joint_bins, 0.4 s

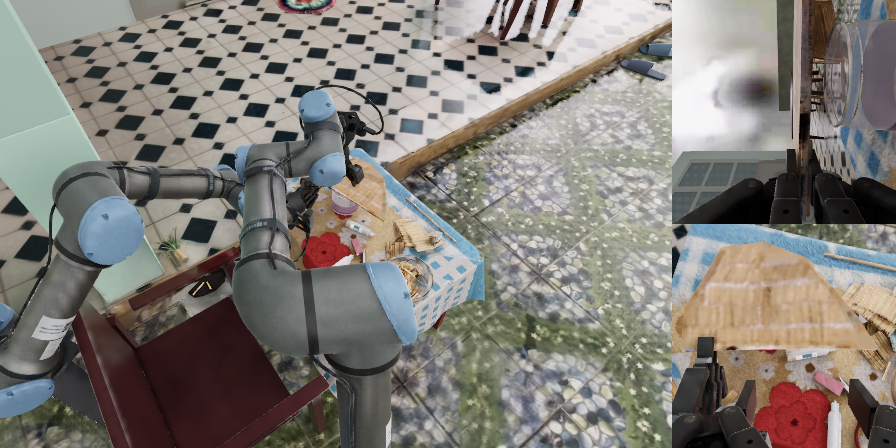R joints -58 -114 -77 -65 76 44, 711 -173 251, 33 -9 -94, -26 -97 0, 70. L joints -114 -139 -77 -144 -98 269, 789 -63 116, 96 -26 0, 0 0 -100, 9. Camera -53 -496 1087, 57 26 -78, 42 -91 0

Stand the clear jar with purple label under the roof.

128 128 128 128 128 128 205 129 126 125 132 129 128 0
